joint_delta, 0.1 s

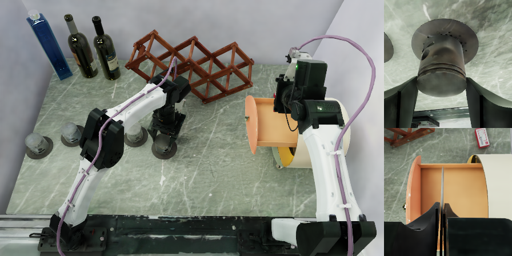R joints 1 73 83 -48 2 1, 344 -303 302, 78 -2 -62, -2 -100 0, 2. L joints -37 137 122 -77 -1 -19, 335 46 61, -2 2 -100, -30 -95 -1, 57. Camera -150 -23 944, 52 -3 -85, 0 -100 4

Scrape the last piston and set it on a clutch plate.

R500500500500500500498 L498498494512501498515
